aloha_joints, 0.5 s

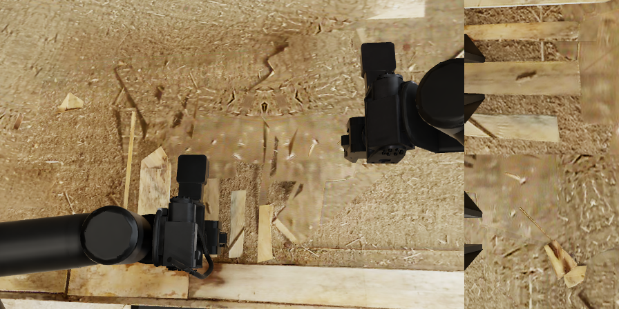R joints -44 -65 71 -98 -125 49 -52, 325 -314 81, 0 0 -100, 0 -100 0, 29. L joints -28 22 -86 -101 113 8 83, 177 -34 15, 0 0 -100, 0 -100 0, 34. Camera 137 -194 853, 23 14 -96, 3 -99 -13
[-0.482, 0.383, -1.497, -1.768, 1.976, 0.141, 1.447, 0.32, -0.771, -1.136, 1.239, -1.712, -2.184, 0.853, -0.911, 0.27]

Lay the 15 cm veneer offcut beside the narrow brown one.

[-0.510, 0.383, -1.539, -1.773, 1.994, 0.110, 1.432, 0.44, -0.771, -1.134, 1.238, -1.711, -2.184, 0.853, -0.911, 0.28]
